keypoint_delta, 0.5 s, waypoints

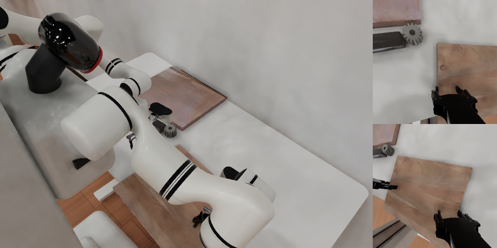R 64 866 407, -24 96 15, 82 29 -49, 59. L -120 868 636, 8 98 -18, 65 -18 -74, 59. Camera 894, 0 71 70, 100 -1 0

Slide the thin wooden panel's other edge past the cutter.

R474498463512497520504499509 L496501504505499504511500509
